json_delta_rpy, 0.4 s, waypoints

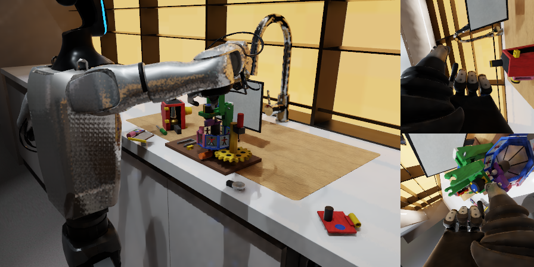R 335 -14 160, 44 33 -84, 48 -87 -9, 35, tips -7 -71 143, -6 -121 144, 3 -82 91, 19 -84 92, 32 -91 85. L 318 247 205, 61 -72 35, 69 69 21, 33, tips -4 79 139, -3 126 141, 6 89 85, 19 95 84, 32 100 78. Camera -221 -670 378, 60 73 -33, 77 -64 0

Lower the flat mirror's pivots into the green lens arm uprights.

{"right": {"position": {"x": 0.1, "y": 0.2, "z": 0.3}, "rotation": {"roll": 0.2, "pitch": 0.0, "yaw": -0.1}, "grip": 0.50, "thumb": {"thumb_x": 0.2, "thumb_y": -0.6, "thumb_z": -0.1}, "index": {"index_x": 0.2, "index_y": 0.5, "index_z": -0.1}}, "left": {"position": {"x": -0.1, "y": -7.8, "z": -3.3}, "rotation": {"roll": 2.8, "pitch": -0.2, "yaw": -0.9}, "grip": 0.67, "thumb": {"thumb_x": -1.6, "thumb_y": -4.7, "thumb_z": 1.0}, "index": {"index_x": -1.5, "index_y": 4.8, "index_z": 0.9}, "middle": {"middle_x": 0.0, "middle_y": 0.0, "middle_z": 0.1}, "ring": {"ring_x": 0.0, "ring_y": 0.0, "ring_z": -0.1}}}
